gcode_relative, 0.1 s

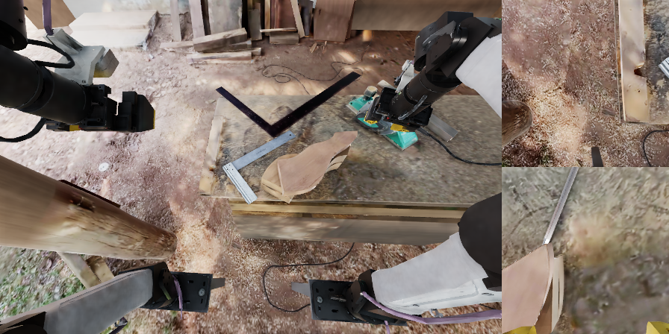R 401 -314 194, 34 -14 -93, -39 -92 0, 47. L 274 270 309, 48 -1 -88, 1 -100 2, 94. Camera 40 9 545, 52 5 -85, 5 -100 -3

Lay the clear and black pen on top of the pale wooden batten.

T1 G91 G1 X11.5 Y-3.1 Z-6.3 A0.0 B0.1 C-1.9 S39.4
